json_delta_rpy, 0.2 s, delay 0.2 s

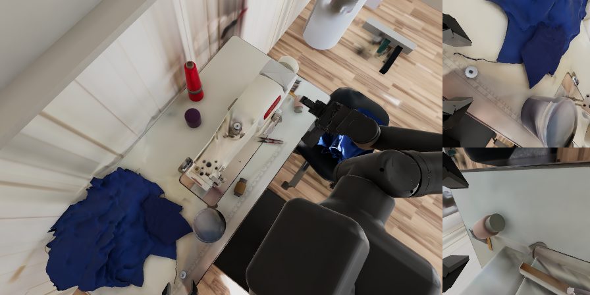R 165 -534 64, 51 -41 -76, 86 21 46, 92. L 164 290 48, 44 -47 -77, -73 -68 1, 73. Camera 202 12 951, 15 -21 -97, -80 -60 0

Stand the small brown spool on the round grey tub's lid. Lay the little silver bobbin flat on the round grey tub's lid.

{"right": {"position": {"x": 7.6, "y": 1.8, "z": -6.1}, "rotation": {"roll": -0.3, "pitch": 5.0, "yaw": 5.7}, "grip": 0.58}, "left": {"position": {"x": 3.6, "y": -1.9, "z": -4.6}, "rotation": {"roll": -0.3, "pitch": -0.8, "yaw": -0.2}, "grip": 0.36}}
